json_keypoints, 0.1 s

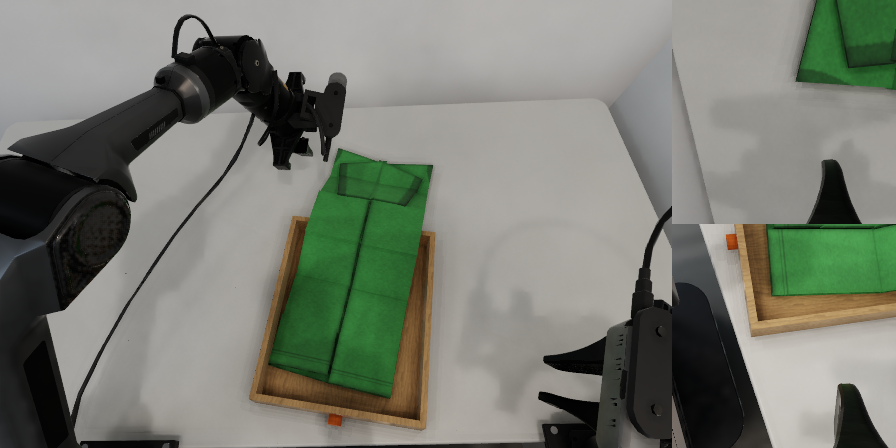R 72 -176 223, 29 50 -82, 93 -36 11, 25. L 472 59 98, 28 -26 -92, -93 19 -33, 35. Camera 17 6 621, 49 2 -87, -3 -100 -4
{"right": {"points": [37.3, -236.4, 321.4, 51.2, -168.3, 221.0, 93.1, -184.6, 226.0]}, "left": {"points": [438.4, 90.6, 209.4, 445.9, 64.1, 89.3, 497.3, 53.8, 107.6]}}

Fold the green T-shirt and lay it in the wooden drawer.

{"right": {"points": [37.2, -236.4, 321.4, 50.9, -168.2, 221.0, 93.4, -184.7, 226.1]}, "left": {"points": [445.3, 69.4, 201.5, 453.3, 43.7, 81.5, 501.8, 27.6, 100.5]}}
